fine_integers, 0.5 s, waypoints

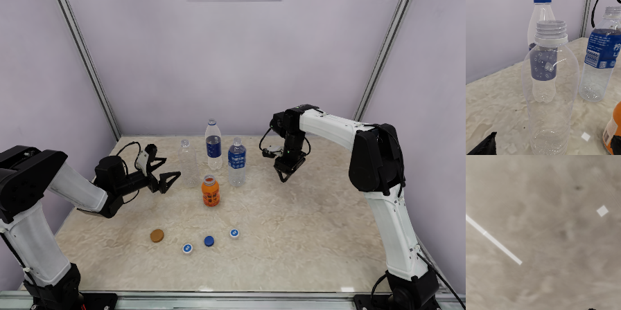R 396 -189 74, -1 -1 -100, 75 -67 0, 53. L 382 221 127, 66 -74 -13, -74 -67 -1, 88. Camera -173 -1 652, 76 1 -65, 1 -100 -1
39636,-18947,7441,28649,12824,-134,5307,38250,22077,12717,18557,-8318,16264,8803

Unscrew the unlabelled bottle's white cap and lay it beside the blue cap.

done
